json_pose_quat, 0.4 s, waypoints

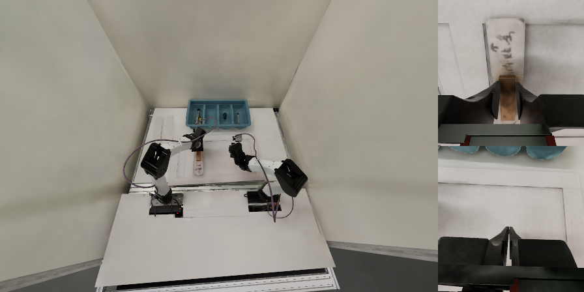R 310 -134 99, 87 4 -48, 5 -100 1, 3. L 340 121 54, 48 1 -88, 4 -100 1, 29. Camera -181 -1 968, 51 -3 -86, -3 -100 1
{"right": {"position": [0.310, -0.134, 0.099], "rotation": [0.009, -0.861, -0.025, -0.508], "gripper": 0.003}, "left": {"position": [0.340, 0.121, 0.054], "rotation": [0.000, 0.969, 0.019, 0.246], "gripper": 0.029}}

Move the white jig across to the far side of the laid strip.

{"right": {"position": [0.310, -0.134, 0.098], "gripper": 0.002}, "left": {"position": [0.335, 0.127, 0.040], "rotation": [-0.010, 0.968, 0.008, 0.251], "gripper": 0.000}}
